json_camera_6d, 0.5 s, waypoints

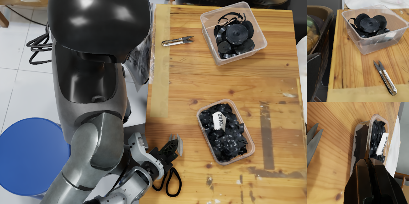R 56 108 773, 58 -48 65, 44 -48 -76, 1. L -20 -314 794, 96 20 19, -14 95 -29, 82. Camera 853, 0 -29 -96
{"right": {"position": [0.056, 0.108, 0.773], "rotation": [-0.682, -0.728, 0.071, 0.440, -0.485, -0.756], "gripper": 0.001}, "left": {"position": [-0.020, -0.314, 0.794], "rotation": [0.242, -0.255, -0.936, -0.143, 0.945, -0.294], "gripper": 0.082}}

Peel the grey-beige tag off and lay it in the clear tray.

{"right": {"position": [0.140, 0.093, 0.757], "rotation": [-0.678, -0.707, 0.200, 0.455, -0.618, -0.641], "gripper": 0.000}, "left": {"position": [-0.019, -0.313, 0.794], "rotation": [0.241, -0.255, -0.936, -0.144, 0.945, -0.294], "gripper": 0.082}}
